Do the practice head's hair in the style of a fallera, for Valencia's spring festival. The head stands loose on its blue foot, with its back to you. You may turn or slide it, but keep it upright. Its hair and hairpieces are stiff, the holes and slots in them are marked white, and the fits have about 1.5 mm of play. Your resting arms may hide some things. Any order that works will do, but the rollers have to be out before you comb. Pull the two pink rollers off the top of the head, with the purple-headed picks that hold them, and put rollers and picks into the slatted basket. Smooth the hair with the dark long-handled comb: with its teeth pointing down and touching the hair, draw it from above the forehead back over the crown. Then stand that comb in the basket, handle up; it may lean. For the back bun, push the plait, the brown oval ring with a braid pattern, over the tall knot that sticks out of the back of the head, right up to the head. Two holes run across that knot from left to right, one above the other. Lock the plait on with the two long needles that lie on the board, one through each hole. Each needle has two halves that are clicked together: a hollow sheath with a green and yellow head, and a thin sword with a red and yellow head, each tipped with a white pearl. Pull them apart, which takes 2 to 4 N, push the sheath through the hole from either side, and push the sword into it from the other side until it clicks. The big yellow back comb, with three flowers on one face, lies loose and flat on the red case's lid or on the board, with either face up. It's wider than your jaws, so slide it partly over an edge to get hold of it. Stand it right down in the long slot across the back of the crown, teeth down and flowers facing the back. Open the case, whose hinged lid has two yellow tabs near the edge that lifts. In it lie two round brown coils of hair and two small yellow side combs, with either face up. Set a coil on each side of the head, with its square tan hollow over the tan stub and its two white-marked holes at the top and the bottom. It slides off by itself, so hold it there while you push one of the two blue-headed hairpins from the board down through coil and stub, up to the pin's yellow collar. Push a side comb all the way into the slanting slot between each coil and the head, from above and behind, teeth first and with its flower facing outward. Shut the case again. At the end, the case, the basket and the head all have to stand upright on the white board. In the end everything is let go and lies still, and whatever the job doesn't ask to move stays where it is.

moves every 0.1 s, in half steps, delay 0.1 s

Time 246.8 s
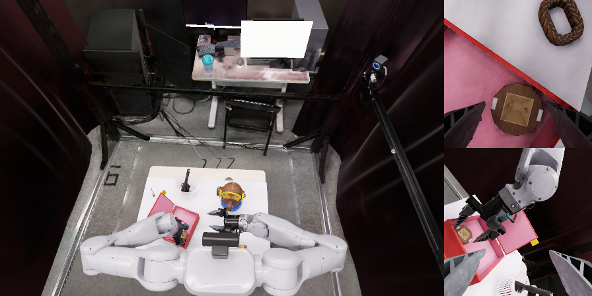C557 R483803338404523517490418556072e609759293 L445855332521598505523500403068e385746289

L498508500498500502460
L500504500498500502460
L500502500500498500460
L500502500500498500460
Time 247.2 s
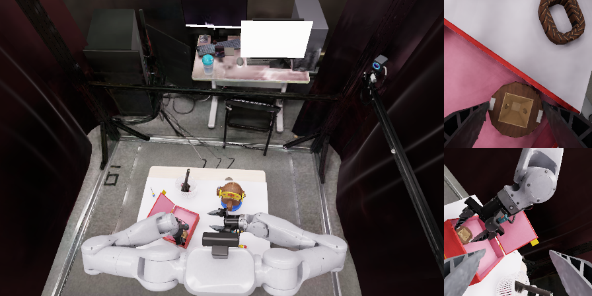C557 R483803338404523517490418556072e609759293 L445856332520598504523499403060e385746289

L500502500500500500460
L498502500
L498502498
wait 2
L498474500
L496446502
L499430508500496494490
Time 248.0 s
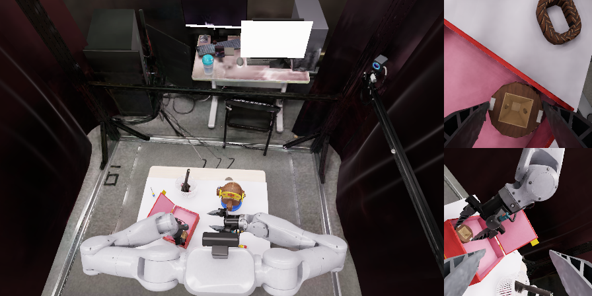C557 R483803338404523517490418556072e609759293 L445853331521598503523498403060e384744289

L503430510501494488490
L511446511497490480490
L517460511496484472490
L515470511496482470490
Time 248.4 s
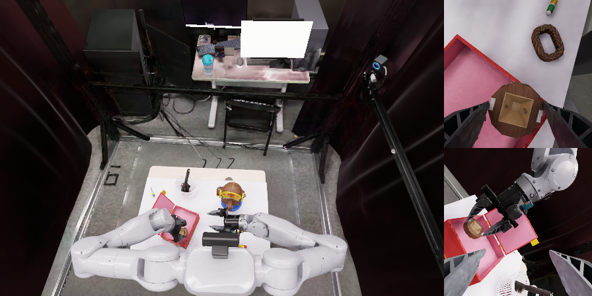C557 R483803338404523517490418556072e609759293 L448841332533594503528493404060e382736286

L511474509496482470490
L513474509496484470490
L514474507496484472490
L516474507494482470490
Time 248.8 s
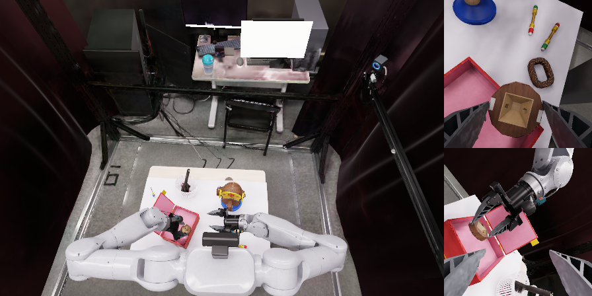C557 R483803338404523517490418556072e609759293 L453834334554584505537482409060e381731283

L518474505494482470490
L516476505494484472490
L516476503494484470490
L516476503494482470490
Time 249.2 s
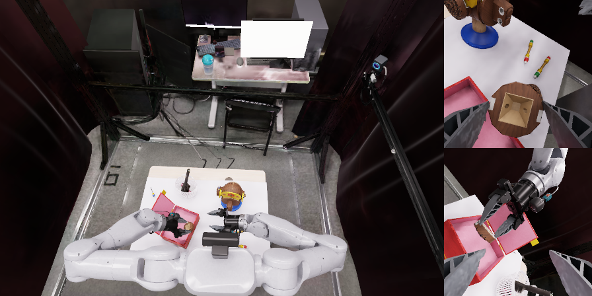C557 R483803338404523517490418556072e609759293 L458828336571569510542470414060e381729282

L516478501492484469490
L518476503492484469490
L518476505494484470490
L520476501494484468490
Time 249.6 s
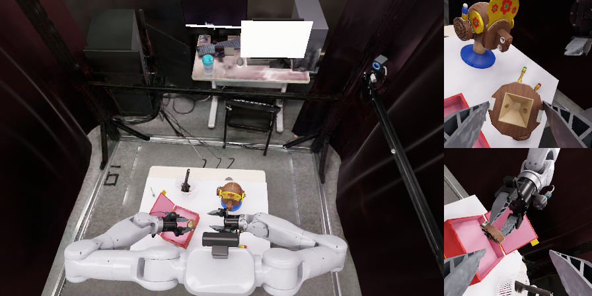C557 R483803338404523517490418556072e609759293 L462821337584552517543456421060e381730282

L520478501492484467490
L522478501492484469490
L522476503494484470490
L522474501494484468490
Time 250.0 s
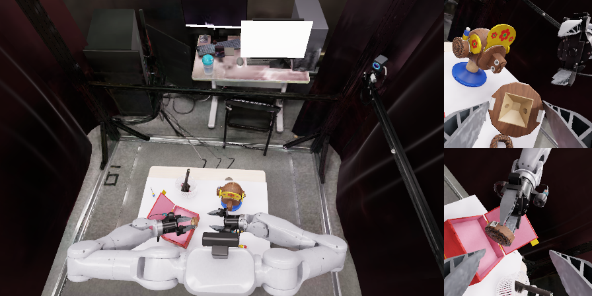C557 R483803338404523517490418556072e609759293 L466815338591531526540443428060e381733282

L520476503494484468490
L520478503492484467490
L522476503492484467490
L522476501494484468490
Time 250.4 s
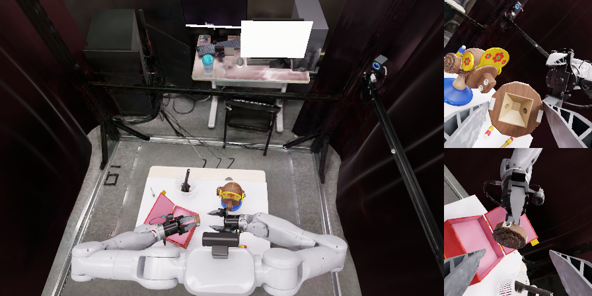C557 R483803338404523517490418556072e609759293 L470809340593510536533432435060e382738283

L522476501494484468490
L514488499495490482490
L506500498
hold
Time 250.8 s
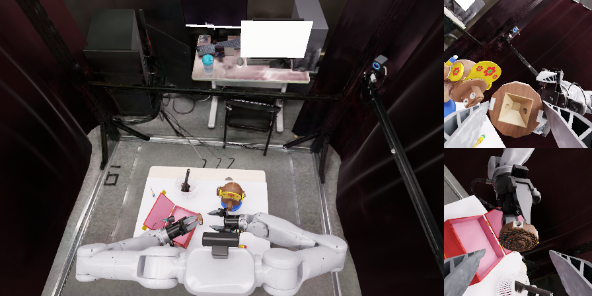C557 R483803338404523517490418556072e608759293 L474805340590496544526425439060e383743283

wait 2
R492502501
R484504503
R480504503
R482506501
